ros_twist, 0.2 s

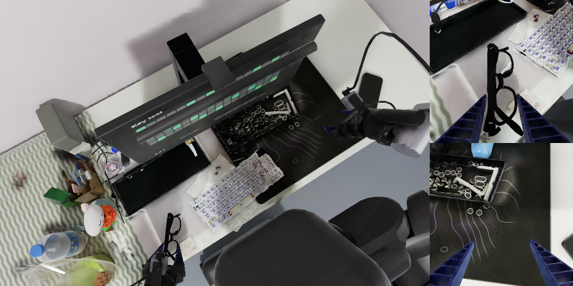R 239 -492 111, 54 9 -84, 13 -99 -2, 88. L 175 181 62, 60 -48 -64, -62 -78 0, 48. Camera 193 6 1014, 20 -12 -97, -52 -85 0

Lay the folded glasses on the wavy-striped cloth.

right_twist: {linear: {x: 0.006, y: -0.140, z: -0.017}, angular: {x: 0.07, y: 0.13, z: -0.70}}
right_gripper: {position: 0.089}
left_twist: {linear: {x: -0.012, y: 0.127, z: -0.023}, angular: {x: 0.03, y: -0.02, z: 0.59}}
left_gripper: {position: 0.041}
